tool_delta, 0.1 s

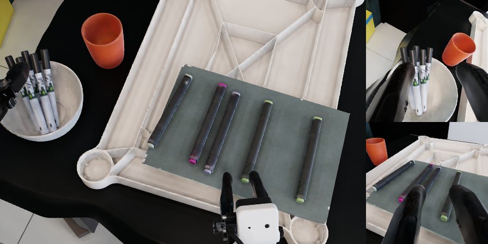R 80 595 192, -6 19 98, 100 0 7, 22. L -255 553 341, 9 50 86, 96 -26 6, 41. Camera 733, 0 90 43, 100 0 0

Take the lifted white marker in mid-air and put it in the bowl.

R500500500500500500499 L504502497499502500501
